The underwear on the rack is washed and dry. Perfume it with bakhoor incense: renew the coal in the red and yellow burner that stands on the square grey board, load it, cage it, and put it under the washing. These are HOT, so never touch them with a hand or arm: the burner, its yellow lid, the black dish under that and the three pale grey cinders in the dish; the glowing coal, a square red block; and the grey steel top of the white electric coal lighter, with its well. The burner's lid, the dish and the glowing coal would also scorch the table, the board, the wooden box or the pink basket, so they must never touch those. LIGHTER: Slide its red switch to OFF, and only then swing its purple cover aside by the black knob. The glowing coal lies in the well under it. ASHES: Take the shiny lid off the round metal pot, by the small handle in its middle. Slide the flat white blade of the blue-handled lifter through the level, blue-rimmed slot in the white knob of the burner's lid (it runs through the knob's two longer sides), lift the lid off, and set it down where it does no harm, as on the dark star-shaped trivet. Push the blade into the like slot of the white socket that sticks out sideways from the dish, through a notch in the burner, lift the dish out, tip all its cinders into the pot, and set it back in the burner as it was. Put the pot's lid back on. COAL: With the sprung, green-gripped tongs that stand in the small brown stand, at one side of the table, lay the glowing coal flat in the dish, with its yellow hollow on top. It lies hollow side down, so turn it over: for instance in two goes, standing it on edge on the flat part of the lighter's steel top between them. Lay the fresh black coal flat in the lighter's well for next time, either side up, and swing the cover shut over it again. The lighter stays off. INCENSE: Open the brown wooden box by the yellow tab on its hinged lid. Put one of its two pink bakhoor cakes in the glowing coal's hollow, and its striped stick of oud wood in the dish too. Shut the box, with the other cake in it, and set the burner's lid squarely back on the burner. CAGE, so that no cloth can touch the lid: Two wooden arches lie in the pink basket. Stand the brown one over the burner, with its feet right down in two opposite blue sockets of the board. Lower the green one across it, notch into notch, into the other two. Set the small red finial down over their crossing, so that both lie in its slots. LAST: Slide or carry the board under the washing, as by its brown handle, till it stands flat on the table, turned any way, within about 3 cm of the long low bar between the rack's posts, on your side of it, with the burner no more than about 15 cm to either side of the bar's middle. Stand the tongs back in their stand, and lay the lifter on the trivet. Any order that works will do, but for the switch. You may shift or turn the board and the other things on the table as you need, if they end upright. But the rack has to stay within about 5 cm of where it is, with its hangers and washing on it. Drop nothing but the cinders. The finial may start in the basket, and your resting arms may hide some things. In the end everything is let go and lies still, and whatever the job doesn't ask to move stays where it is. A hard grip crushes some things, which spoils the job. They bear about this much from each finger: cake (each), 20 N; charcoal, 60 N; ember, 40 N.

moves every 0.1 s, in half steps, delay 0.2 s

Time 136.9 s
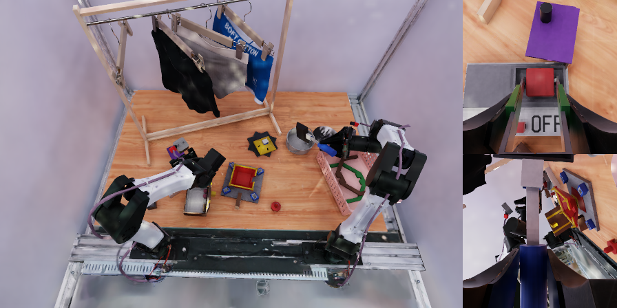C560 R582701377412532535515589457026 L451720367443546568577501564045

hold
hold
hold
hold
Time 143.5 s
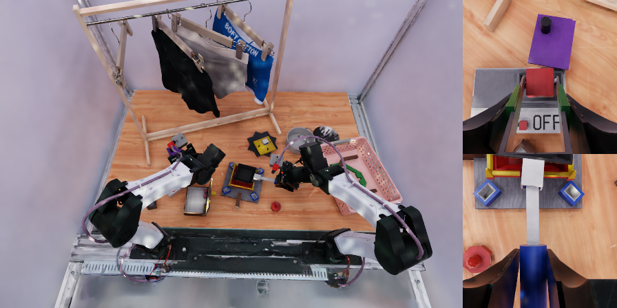C560 R540721350430566526525488596026 L451713367443546568577501564045

hold
hold
hold
hold
hold
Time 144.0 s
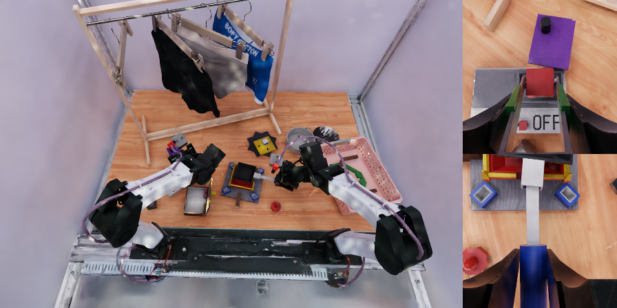C560 R540721350430566527525487596026 L451713367443546568577501564045

hold
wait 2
R500502497499492499490 L491494483492494494500
R500502497499482499490 L484488465484488487500
R500500503499480499490 L477482452474480477500
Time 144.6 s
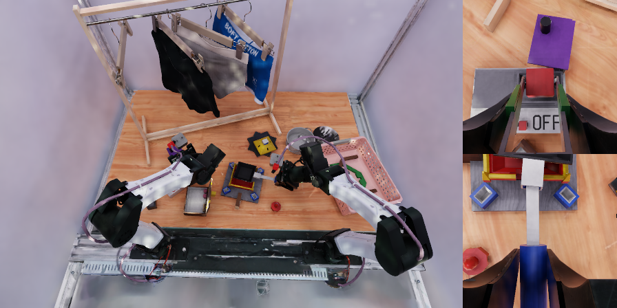C560 R540721350430566526524488596026 L450713366442546567576501565045

R497496508499478501490 L477476446470474468500
R496488516500484503490 L477474446469470460500
R493482516504488504490 L476482442467470459500
R490492513504492504490 L477488441466472458500
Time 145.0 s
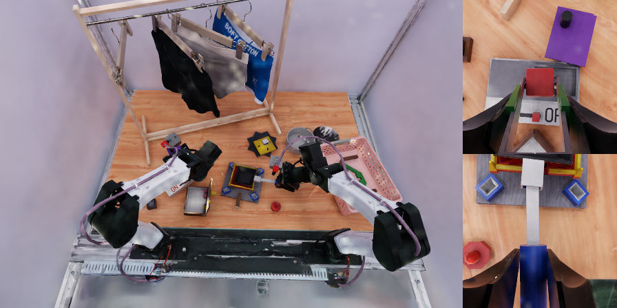C560 R541723350429568521518489598026 L447711362441558556569501572045

R492504511504492504490 L481492442466472458500
R492512511503494506490 L487490448469472455500
R492520511503494506490 L491490452470474453500
R494526506501494504490 L493490456473474451500
